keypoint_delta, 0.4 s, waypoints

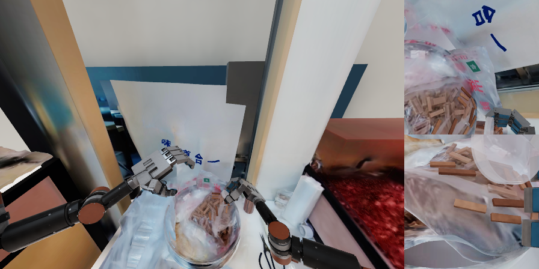R 139 631 499, -63 77 -12, -37 -44 -82, 55, tips -99 -56 142, -114 -133 143, -82 -141 138, -54 -155 134. L -110 425 423, 21 89 39, 30 -44 84, 97, tips -102 50 143, -131 166 143, -100 178 142, -70 191 140. Base. Camera 846, 0 44 90, 100 1 0

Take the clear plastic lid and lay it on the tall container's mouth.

R547489519606525528579571537t499501500i500500500m500501500r500501500 L500500500502498504499502496t500501500i500500500 B500500500
